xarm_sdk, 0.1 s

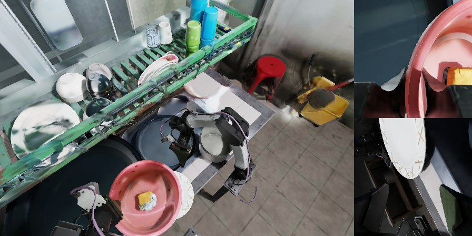R 258 -50 72, -26 79 -55, 31 -48 -82, 80. L 290 279 270, 60 -45 -66, -40 -88 24, 20. Camera 72 188 966, 37 -39 -84, -73 -68 0
right.set_servo_cartesian([257.7, -49.8, 71.8, -123.9, -7.0, 22.6])
right.set_gripper_position(784)
left.set_servo_cartesian([289.7, 279.2, 270.1, 159.7, -45.4, -9.5])
left.set_gripper_position(191)

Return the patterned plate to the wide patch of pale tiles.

right.set_servo_cartesian([244.7, -48.8, 72.3, -119.1, -0.6, 20.8])
right.set_gripper_position(783)
left.set_servo_cartesian([289.7, 279.2, 270.1, 159.7, -45.3, -9.4])
left.set_gripper_position(0)
